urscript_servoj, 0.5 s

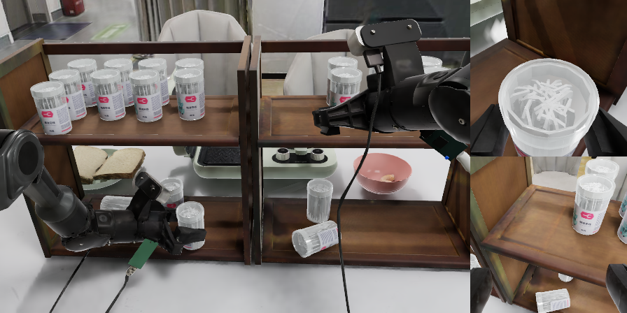R joints 32 60 -65 -21 37 22, 303 -144 356, 84 31 -44, 35 -94 1, 83. L joints -5 113 -46 64 -51 -27, 404 123 69, 55 -72 -42, -79 -61 -1, 49. Camera -249 -31 604, 86 8 -50, 7 -100 -3
servoj([0.5540, 1.0528, -1.1399, -0.3614, 0.6411, 0.3799]) # right
rq_move(3) # right
servoj([-0.0909, 1.9652, -0.8086, 1.1207, -0.8948, -0.4780]) # left
rq_move(107) # left

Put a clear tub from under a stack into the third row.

rq_move(0) # right
servoj([-0.2875, 1.3533, -0.4792, 0.6793, -0.2662, -0.3344]) # left
rq_move(138) # left
